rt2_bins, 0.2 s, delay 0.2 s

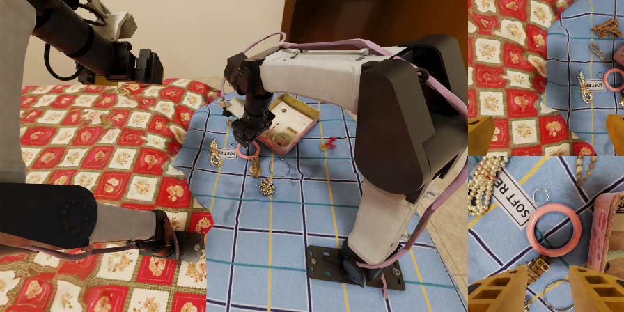R 296 28 98, 8 13 -99, 81 -59 -1, 35. L 274 271 306, 46 -2 -89, 1 -100 3, 94. Camera -57 -5 562, 52 13 -84, 12 -99 -8

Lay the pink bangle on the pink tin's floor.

0 129 128 127 128 128 128 157 128 128 128 128 128 128 0
